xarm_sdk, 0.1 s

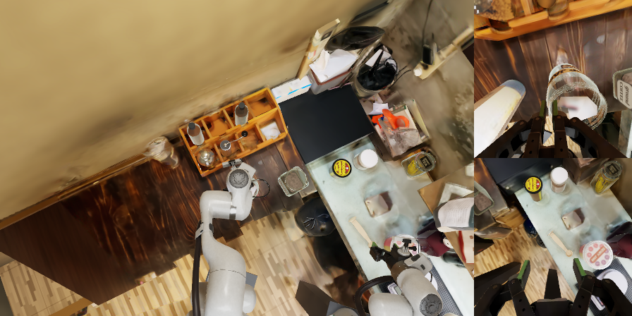R 389 -240 245, 45 11 -89, 25 -97 0, 74. L 426 384 150, -1 1 -100, 57 -82 -1, 10. Camera 282 342 1552, 20 6 -98, 31 -95 0
right.set_servo_cartesian([389.0, -239.9, 245.0, 179.9, -27.4, 14.4])
right.set_gripper_position(734)
left.set_servo_cartesian([426.2, 384.1, 149.6, -179.5, 0.2, 34.5])
left.set_gripper_position(99)

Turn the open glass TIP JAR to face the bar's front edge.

right.set_servo_cartesian([399.0, -211.2, 238.2, 179.8, -27.3, 17.4])
right.set_gripper_position(719)
left.set_servo_cartesian([433.8, 387.4, 154.4, -179.8, 0.4, 24.6])
left.set_gripper_position(0)
